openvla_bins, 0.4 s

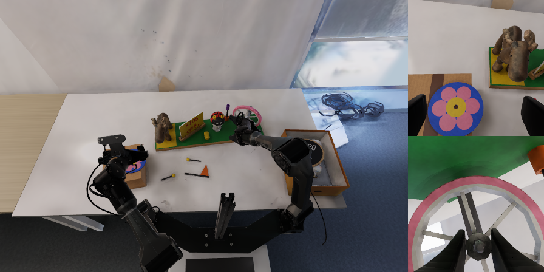R 208 -79 1068, 22 -36 91, -88 -47 3, 23. L -281 51 786, -10 -29 95, 99 -13 7, 90. Camera 966, -1 -55 -84

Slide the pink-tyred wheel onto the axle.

130 125 130 128 128 128 0 128 128 128 128 128 128 236
